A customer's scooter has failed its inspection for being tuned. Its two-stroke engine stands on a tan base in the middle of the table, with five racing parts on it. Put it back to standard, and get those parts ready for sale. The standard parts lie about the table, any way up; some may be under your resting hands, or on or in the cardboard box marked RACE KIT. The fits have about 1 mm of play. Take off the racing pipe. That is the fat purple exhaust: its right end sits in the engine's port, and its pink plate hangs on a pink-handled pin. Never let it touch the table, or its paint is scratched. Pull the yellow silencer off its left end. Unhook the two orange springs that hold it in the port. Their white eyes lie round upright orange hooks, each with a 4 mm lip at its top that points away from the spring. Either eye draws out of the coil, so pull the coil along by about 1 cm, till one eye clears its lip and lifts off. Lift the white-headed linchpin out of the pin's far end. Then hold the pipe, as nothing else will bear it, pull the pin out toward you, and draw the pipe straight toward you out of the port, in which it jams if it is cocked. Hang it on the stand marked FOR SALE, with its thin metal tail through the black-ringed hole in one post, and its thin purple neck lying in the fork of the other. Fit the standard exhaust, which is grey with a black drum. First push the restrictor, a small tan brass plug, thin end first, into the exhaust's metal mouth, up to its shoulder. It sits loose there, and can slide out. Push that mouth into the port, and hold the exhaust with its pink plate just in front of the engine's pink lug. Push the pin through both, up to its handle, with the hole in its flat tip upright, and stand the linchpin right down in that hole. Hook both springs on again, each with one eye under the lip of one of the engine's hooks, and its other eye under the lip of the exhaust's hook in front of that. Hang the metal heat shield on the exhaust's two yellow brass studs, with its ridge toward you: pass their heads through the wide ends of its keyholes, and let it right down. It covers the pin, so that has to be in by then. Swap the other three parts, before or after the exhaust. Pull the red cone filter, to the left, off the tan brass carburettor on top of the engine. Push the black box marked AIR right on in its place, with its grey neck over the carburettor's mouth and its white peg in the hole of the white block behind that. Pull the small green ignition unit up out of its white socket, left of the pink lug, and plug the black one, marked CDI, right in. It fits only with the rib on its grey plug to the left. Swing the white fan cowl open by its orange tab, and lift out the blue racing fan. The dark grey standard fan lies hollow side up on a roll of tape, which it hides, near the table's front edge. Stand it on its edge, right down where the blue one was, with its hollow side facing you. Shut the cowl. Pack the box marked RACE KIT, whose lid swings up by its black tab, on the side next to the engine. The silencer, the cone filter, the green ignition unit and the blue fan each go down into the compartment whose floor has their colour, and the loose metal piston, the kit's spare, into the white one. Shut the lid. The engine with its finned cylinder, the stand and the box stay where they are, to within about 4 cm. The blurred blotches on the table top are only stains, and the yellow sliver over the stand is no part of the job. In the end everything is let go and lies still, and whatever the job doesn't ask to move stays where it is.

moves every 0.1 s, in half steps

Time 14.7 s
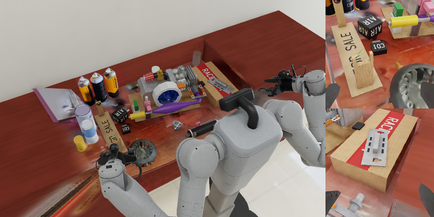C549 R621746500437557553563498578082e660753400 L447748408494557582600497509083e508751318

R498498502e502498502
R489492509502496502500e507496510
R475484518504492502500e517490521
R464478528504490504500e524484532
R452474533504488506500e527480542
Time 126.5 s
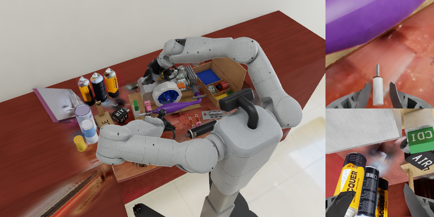C549 R467745506440579508497508400053e577669471 L498785471526570566593500463023e452687373

R465538446501464484500e446548495
R475538452501470482500e450546493
R485538455497474482500e456544491
R490532461497478486500e463540490
R496526472499484488500e472532492
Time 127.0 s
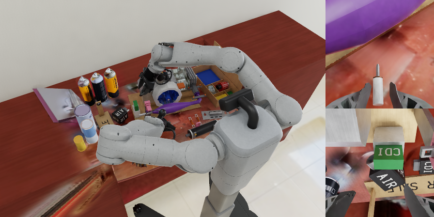C549 R463754495453588494524506403053e566679469 L498785471526570566593500463023e452687373

R497520480499490490500e478524493
R497512486496496494500e486516495
R498506494e494508498
R498502498
R500502496
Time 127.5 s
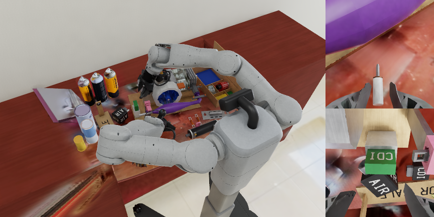C549 R463756494457590492527505404053e563682468 L498785471526570566593500463023e452687373

R500504496
hold
hold
hold
R494512498
R488522497
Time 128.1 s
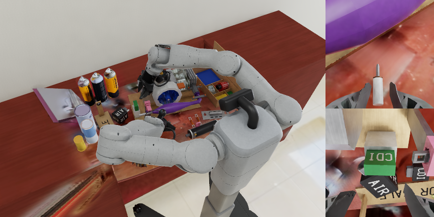C549 R462757493457590492527504404053e562683467 L498785471526570566593500463023e452687373

R486528495
R488530497
R488530497
R488530497500498502500
R488528497
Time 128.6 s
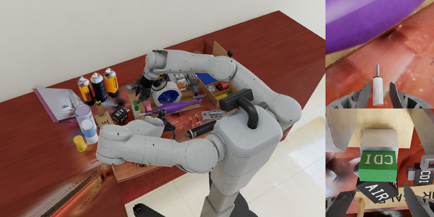C549 R459764492456589491527504404053e559689466 L498785471526570566593500463023e452687373

R488530499
R486530497
R490526497
R490522499
R490522499
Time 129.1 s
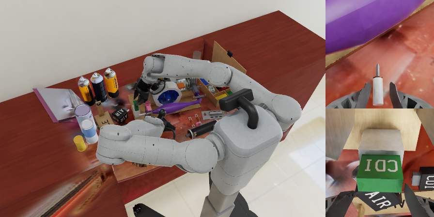C549 R456770492456589491527504404053e555696464 L498785471526570566593500463023e452687373

R490524497
R494516498
R496510498
R498506500
R500506498502500500460
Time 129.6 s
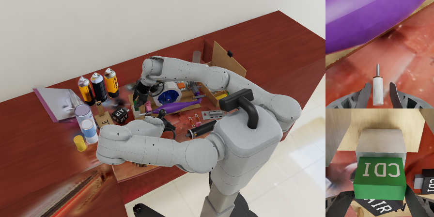C549 R455772492456589491527504404053e553699462 L498785471526570566593500463023e452687373

R500504498502500500460
R500500498500500500460e496502496
R500500500498500500460
R502500500500498498460
R500484500
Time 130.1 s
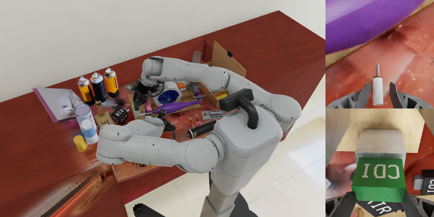C549 R455772491456589491527504404044e553699462 L498785471526570566593500463023e452687373

R500466500
R500454500
R500452500
R498472500
R500488502
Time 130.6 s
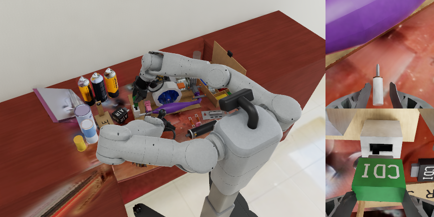C549 R455764491456590492528505404044e554695462 L498785471526570566593500463023e452687373

hold
hold
R500496504
R500496502
R500498502
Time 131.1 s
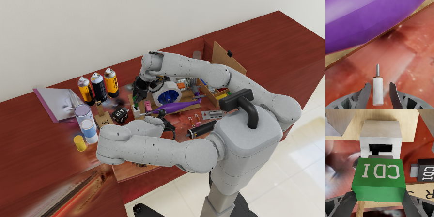C549 R455764491456590492528505404044e554695462 L498785471526570566593500463023e452687373

hold
hold
hold
hold
R498498500e502496502
R494492506502502506490e506488506
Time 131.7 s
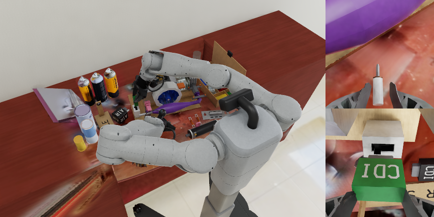C549 R454764492455589492527505404044e554694462 L498785471526570566593500463023e452687373

R489484511503504510490e513476511
R491472521505504512490e519466513
R486460529505508518490e523460513
R490454535507512522490e531448516
R495446544506518524490e539440516
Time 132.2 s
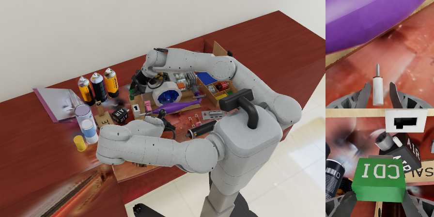C549 R450755498441580499518512402044e560684465 L498785471526570566593500463023e452687373

R505440550504526524490e543438513
R516436561502532526490e548434509
R532434570502540526490e552432505
R551436579501548524490e558430502
R571440579499552522490e560432496
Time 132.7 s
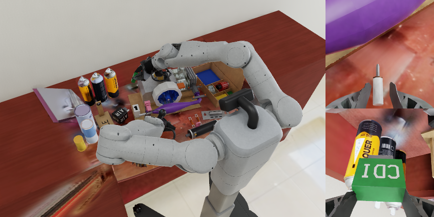C549 R457738516427564525478512403044e573668467 L498785471526570566593500463023e452687373

R593448582497558518490e563434492
R615460579495562516490e565438488
R632472570493562512490e565444484
R645486557492562507490e563450482
R648496539490560503490e557456480
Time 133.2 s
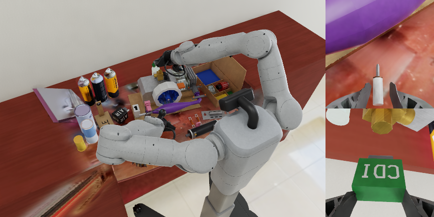C549 R489731534445559559428502431044e588654464 L498785471526570566593500463023e452687373

R645506523490554499490e553464479
R632510510490548499490e547470483
R610512501490540497490e539478484
R582510495494528498490e529484488
R548504497496516500490e519490491
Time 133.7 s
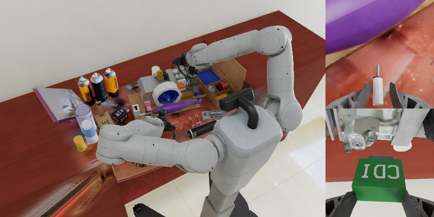C549 R517734536469565570408498461044e597648460 L498785471526570566593500463023e452687373

R522502497498506500490e508496497
R508498500
hold
R502498502
R502498502
R502498502
R502498502
R502498502
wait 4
R519502515498510502490e506504506
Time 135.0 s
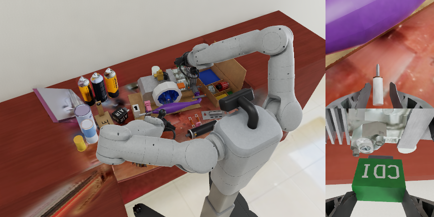C549 R519734536471565570407498463044e600649461 L498785471526570566593500463023e452687373

R573514547493540512490e521514521
R646540575485578521490e542528541
R716580568471606520490e557542554
R757614524461622518490e569552556
R759632464453628511490e571558551
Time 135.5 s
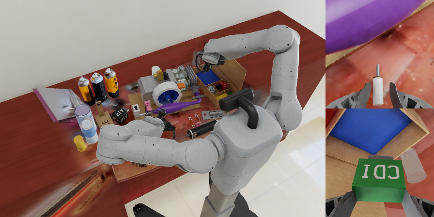C549 R568751546519579558414485549044e611656470 L498785471526570566593500463023e452687373

R720630409448618505490e564558542
R657602396454592503490e552548529
R587562423470556502490e533530516
R532524466488522501490e514514507
R504506492
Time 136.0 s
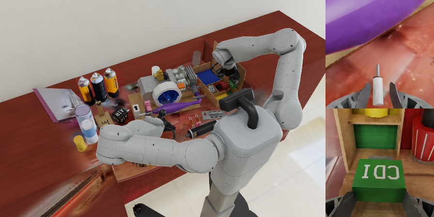C549 R596768529540590517455503589044e621665476 L498785471526570566593500463024e452687373

hold
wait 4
R496512498
R494524498
R494532496
R496526496
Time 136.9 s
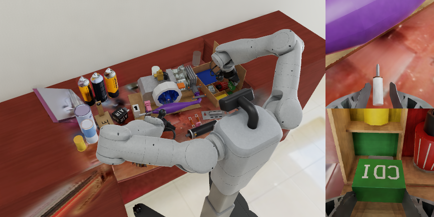C549 R596773528540590517455503589044e620667478 L498785471526570566593500463024e452687373

R498526498
R498528500
R498530500
R498530500
R500524500
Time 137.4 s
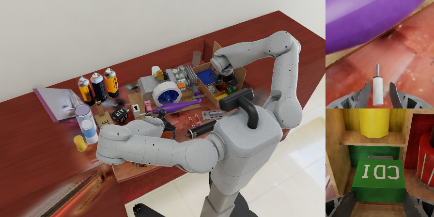C549 R595779528540590517455503589044e619670480 L498785471526570566593500463024e452687373

R500524498
R500526500
R500522500
R500512500
R498506500
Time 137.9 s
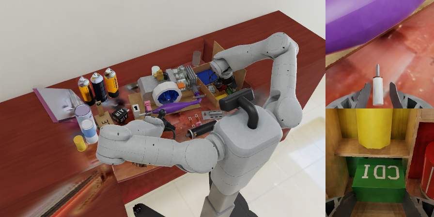C549 R595784528540590517455503589044e618673481 L498785471526570566593500463024e452687373

R498504500500502500514
R498502500498500500508
R500502500498500500506
hold
hold
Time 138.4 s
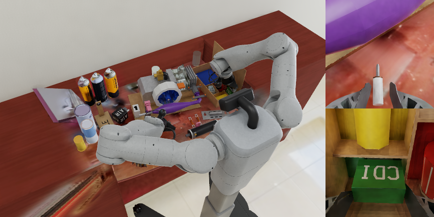C549 R595784528540590516456503590052e619673481 L498785471526570566593500463024e452687373

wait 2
R500468498
R500436498
R496416506
R498416506
R500448506
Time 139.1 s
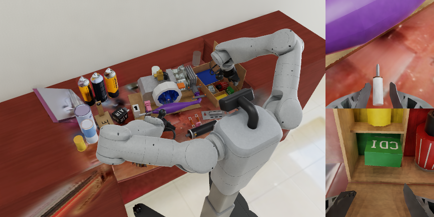C549 R595769528540591515456504590052e620666477 L498785471526570566593500463024e452687373

R500482504
R502500500
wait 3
L498496500500502502500e502496500
L496484504498506502500e504486496
L492468505496514504500e506474492
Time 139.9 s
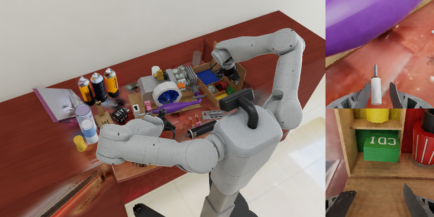C549 R595768528540590516456504590052e621665476 L499783471529571564591500459024e453685373

L482450507498520506500e511462487
L472436504496522508500e515452481
L464426500493520510500e520450475
L460416496493518510500e522450471
L459414489494516508500e524452467
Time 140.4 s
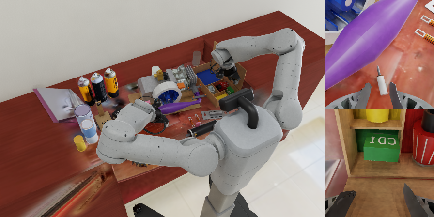C549 R595768528540590516456504590052e621665476 L493767468537577552582499442024e457675368

L461414486494512506500e524458467
L465422484494508506500e522464469
L473438486496506504500e518474475
L482460493e511484485
L490482499e504494492
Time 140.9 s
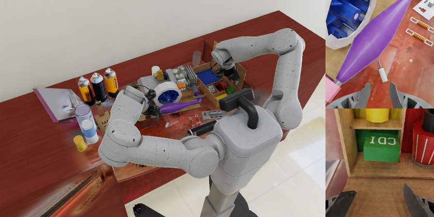C549 R595768528540590516456504590052e621665476 L488753464539580546578498437024e461668362

L496496500
hold
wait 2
L492498503498500504500e502494506
L475496510495502510500e507484522
L458492523493508518500e515470545
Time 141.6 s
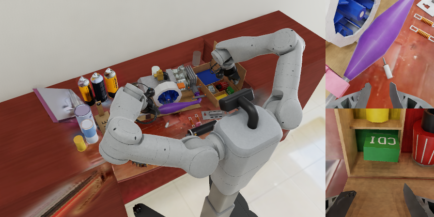C549 R595768528540590516456504590052e621665476 L484752466535583543577500437024e462666365

L448488537488512525500e522460569
L450480555486516531500e530458594
L466476570484522533500e541460613
L493474586482526533500e552470629
L526478600482530531500e561484640
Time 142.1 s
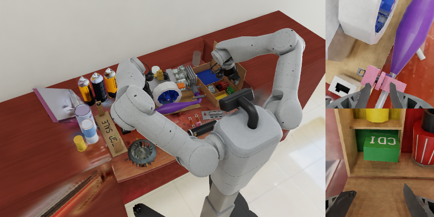C549 R595768528540590516456504590052e621665476 L476745482518595527563510423024e472658389

L564484606482534525500e569502643
L598496602483534519500e578518639
L624506594485534513500e582532627
L641516577485532509500e581540613
L643522559486528503500e576546593
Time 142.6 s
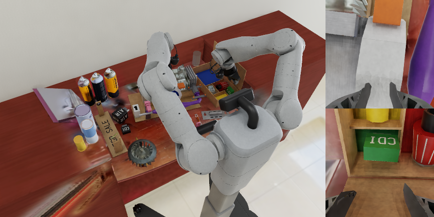C549 R595768528540590516456504590052e621665476 L502744504510599510538506408024e490662419

L632522540488524499500e568544572
L603520526492518500500e551536549
L563514514496510498500e532522528
L528508504e513510511
L506502500
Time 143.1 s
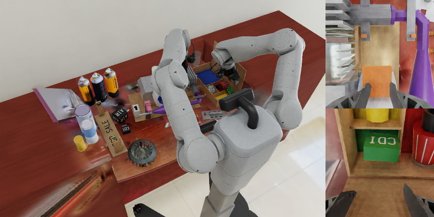C549 R595768528540590516456504590052e621665476 L520747509511599504528501404024e500668429

hold
hold
hold
L502502500500500500526
L502502500500500500526
L500502500500500500515
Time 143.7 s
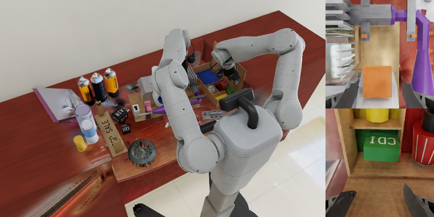C549 R595768528540590516456504590052e621665476 L520747509511599504528501404048e500668429

hold
hold
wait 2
L502512500
L504524500
L506532498
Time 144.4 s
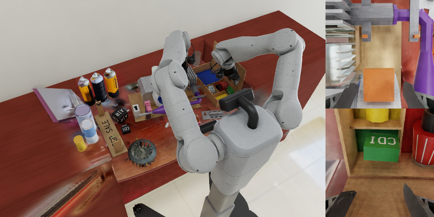C549 R595768528540590516456504590052e621665476 L520750509511599505528502404049e499669430

L504528498
L506528498
L506530498
L506526496
L504516496
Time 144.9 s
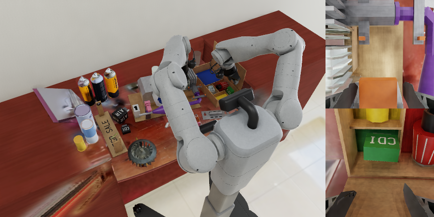C549 R595768528540590516456504590052e621665476 L521756509511599505528501404049e499672431

L502510498
L502506500498502500494
L502504498498502500494
L500502500500500500489
L500500500500500500489
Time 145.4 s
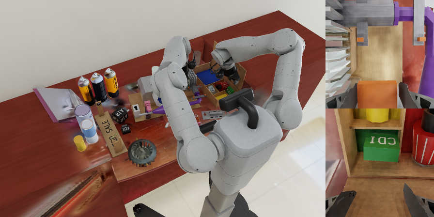C549 R595768528540590516456504590052e621665476 L521757509512599504527501404038e499672431

L500500498500500500489
L500500498500500500489
L500500500500500500489
L500500500500500500494
L500500500500500500494
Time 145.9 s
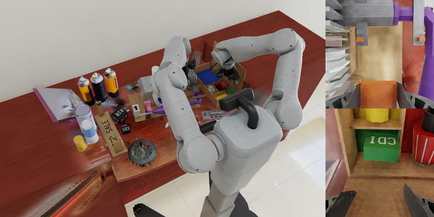C549 R595768528540590516456504590052e621665476 L521757509511599504527501404034e499672431

L496492498500500498494
L494482498502500496504
L488466497504500494500
L482454495506498492500
L472440492511498489500
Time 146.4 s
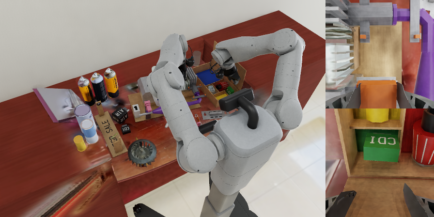C549 R595768528540590516456504590052e621665476 L519751509516598508528503404034e495669427

L465434490513498485500
L457434487511498485500
L453438487511498487500
L449444485511498487500
L445448485513498485500
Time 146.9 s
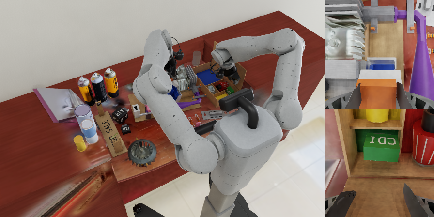C549 R595768528540590516456504590052e621665476 L508736506529594518530509405035e484664417

L453462487509496489500
L465476490506496492500
L472484492504498494500
L472484492504500494500e489494481
L472484492504500494500
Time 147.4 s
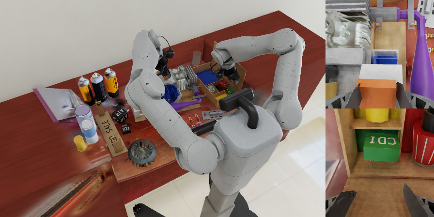C549 R595768528540590516456504590052e621665476 L501731504535591523532512406035e478663410

L469484490504498496504
L469486490504498494500
L469488490504498494500
L469488490504498494500
L469488490504498494500
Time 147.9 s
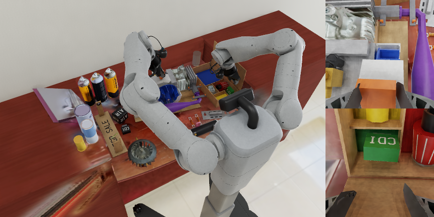C549 R595768528540590516456504590052e621665476 L494728502539588527534514407036e474664406

L469490490504498494500
L469492490504498494500
L469494490504498494500
L469494490504498494500
L469494490504498494500
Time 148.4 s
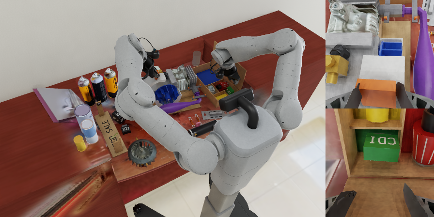C549 R595768528540590516456504590052e621665476 L487726500543585531536516408036e470666402

L469496490502500494500
L469498490502500494504
L469500490502500494500
L467500490502500494500
L469500490502500494500
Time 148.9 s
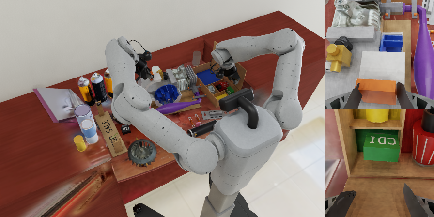C549 R595768528540590516456504590052e621665476 L480725498547582533536516408037e467668400

L478500495
L480502495500498496500
L480504495500500496500
L476504493502500494500
L476504493
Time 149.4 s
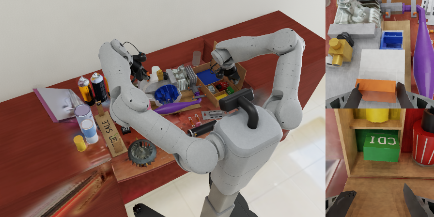C549 R595768528540590516456504590052e621665476 L476726497551579534537516408037e465671399

L478504493500498496500e500500500
L480504495e502498502
L482504495500500500500
L486504495502500498500
L486504495
